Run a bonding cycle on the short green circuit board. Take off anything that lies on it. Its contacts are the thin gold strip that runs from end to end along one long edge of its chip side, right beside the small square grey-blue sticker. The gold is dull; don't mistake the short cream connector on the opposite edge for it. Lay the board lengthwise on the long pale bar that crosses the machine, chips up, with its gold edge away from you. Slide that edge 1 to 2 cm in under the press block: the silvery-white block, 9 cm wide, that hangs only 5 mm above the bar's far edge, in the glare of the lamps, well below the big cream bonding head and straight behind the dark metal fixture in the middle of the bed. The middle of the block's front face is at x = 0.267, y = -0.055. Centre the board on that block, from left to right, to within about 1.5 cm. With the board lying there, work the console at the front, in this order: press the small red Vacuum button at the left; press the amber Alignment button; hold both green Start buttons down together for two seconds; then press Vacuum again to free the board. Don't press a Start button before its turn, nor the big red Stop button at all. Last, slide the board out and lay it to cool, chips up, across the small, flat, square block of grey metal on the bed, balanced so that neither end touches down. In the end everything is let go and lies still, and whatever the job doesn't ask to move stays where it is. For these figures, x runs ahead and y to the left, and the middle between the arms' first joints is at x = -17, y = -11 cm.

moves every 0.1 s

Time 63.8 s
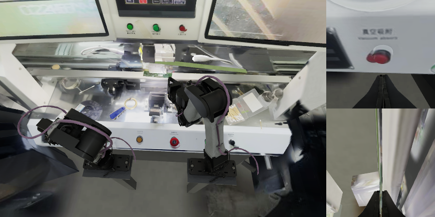C561 R507685396470508595498600491002 L401714325495596527600506499000

R501503501
R501503501
R501503501
R501503501
R501503500
R501503500
R501503500
R501503500
R501503500
R501503499
R501503499
R501503499
R500502499
R500503499
R500503499
R500502499
R500502499
R500502499
R500502499
R500503499
R500503499
R500502499
R500500499500500499531
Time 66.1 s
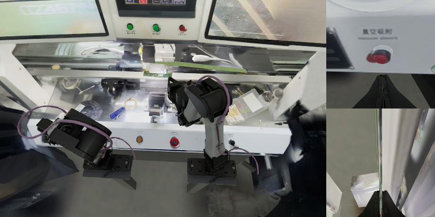C561 R507685396471508595499600491006 L401714325495596527600506499000

R500498499501500500531
R500498499501500500521
R500497499
R500497499
R500498499
R500498499
R500497499
R500497499
R500497499
R500497499
R499497499
R500498499
R500498499
R499498499
R500498499
R500498499
R500498499
R500497499
R500498499
R500498499
R500498499
R500498499
R500498499
R500498499
R500498499
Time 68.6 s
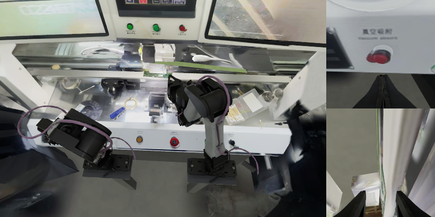C561 R507685396471508595499600492032 L401714325495596527600506499000

hold
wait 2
L499501502499501498500
L497502504499502497500
L495502507498502496500
L493499507
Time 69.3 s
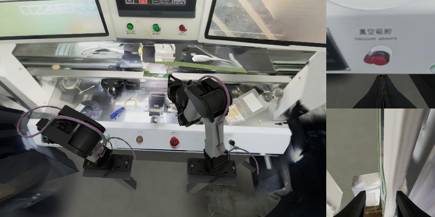C561 R507685396471508595499600492032 L401715326499597525600501498000

L494500508500502499500
L495502507499503498500
L496502507499503498500
L495502508499503498500
L495502508499503498500
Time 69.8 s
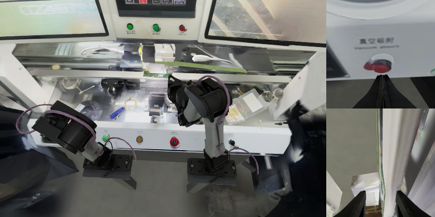C561 R507685396471508595499600492032 L401717328505597523600496495000

L496502507
L496503507499503498500
L496503508499503498500
L496503508500503498500
L497504508500503499500
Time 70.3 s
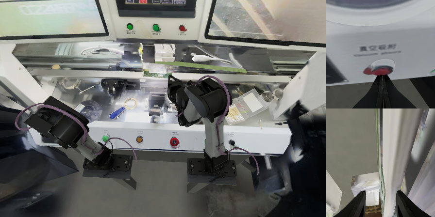C561 R507685396471508595499600492032 L400718328510598519599491494000

L500500500500500500500
hold
hold
hold
R502499493498500500500 L498494498505498507500
R505499485496500500500 L498487493508495514500
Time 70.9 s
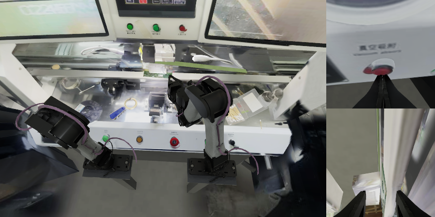C561 R508684395471508595499600492032 L401717328507598520600494494000

R511495477494500500500 L510480498506496514500
R516494474492500500500 L521476506503497510500
R521491474492500499468 L530480511497499503500
R526491476492500497468 L537486508493497496500
R527496480491500496487 L535491502490495493500
